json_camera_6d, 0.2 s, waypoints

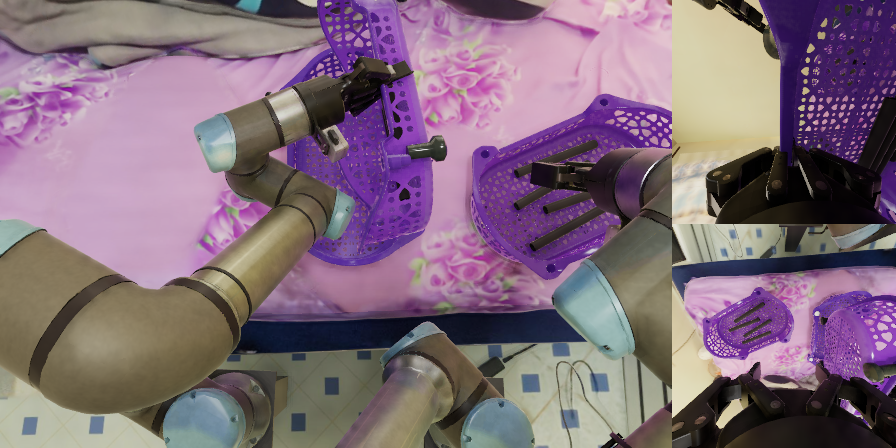R 323 -72 645, 2 -20 98, -100 -4 1, 88. L 99 -235 733, 89 -41 22, -11 28 95, 5. Camera 1039, -2 -26 -96
{"right": {"position": [0.323, -0.072, 0.645], "rotation": [-0.032, 0.979, 0.203, -0.999, -0.035, 0.010], "gripper": 0.088}, "left": {"position": [0.099, -0.235, 0.733], "rotation": [0.452, 0.869, -0.201, -0.110, 0.277, 0.955], "gripper": 0.005}}

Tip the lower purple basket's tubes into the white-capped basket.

{"right": {"position": [0.323, -0.072, 0.645], "rotation": [-0.032, 0.979, 0.203, -0.999, -0.035, 0.010], "gripper": 0.088}, "left": {"position": [0.073, -0.229, 0.739], "rotation": [0.453, 0.855, -0.251, 0.038, 0.263, 0.964], "gripper": 0.001}}
